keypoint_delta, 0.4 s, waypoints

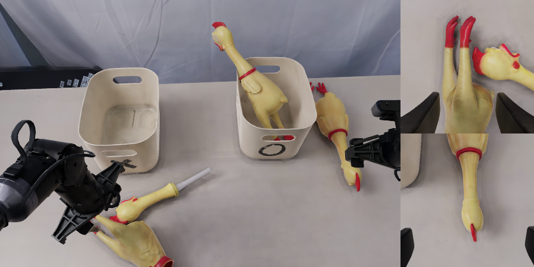R 361 566 384, 0 87 50, 100 -1 1, 99. L -192 610 273, 6 99 9, 54 -11 83, 53. Camera 727, 0 79 61, 100 0 0

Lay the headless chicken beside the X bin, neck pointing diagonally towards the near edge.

R500501499495499500504500499 L502528502498500495503499502
